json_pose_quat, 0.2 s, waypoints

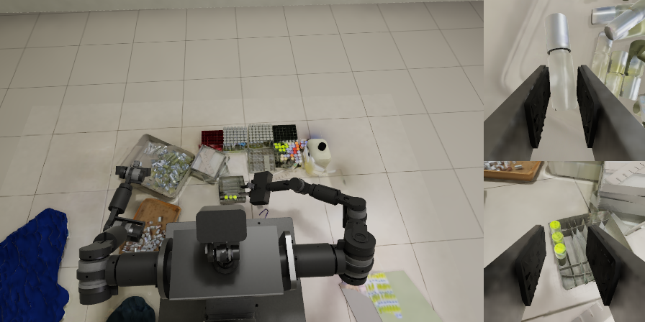R 404 -67 169, 17 77 -62, 97 -22 -1, 30. L 583 504 86, 46 11 -88, -5 -99 -15, 19. Camera -100 -36 1480, 46 -2 -89, -5 -100 0
{"right": {"position": [0.404, -0.067, 0.169], "rotation": [0.274, -0.705, -0.559, -0.339], "gripper": 0.030}, "left": {"position": [0.583, 0.504, 0.086], "rotation": [0.066, -0.969, 0.042, -0.233], "gripper": 0.019}}

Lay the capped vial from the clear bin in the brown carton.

{"right": {"gripper": 0.029}, "left": {"position": [0.575, 0.506, 0.118], "rotation": [0.066, -0.970, 0.039, -0.232], "gripper": 0.016}}
